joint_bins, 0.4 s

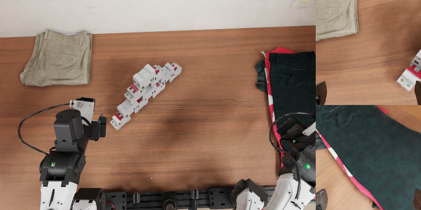R joints -44 45 40 -36 0 -1, 191 -435 201, 54 -54 -65, -70 -72 1, 89. L joints -4 48 43 -37 -7 8, 271 253 206, 74 7 -67, -8 -98 -19, 89. Camera 28 24 904, 36 0 -93, -4 -100 -1

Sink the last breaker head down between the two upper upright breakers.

128 128 128 128 128 128 246 131 125 125 130 129 120 249
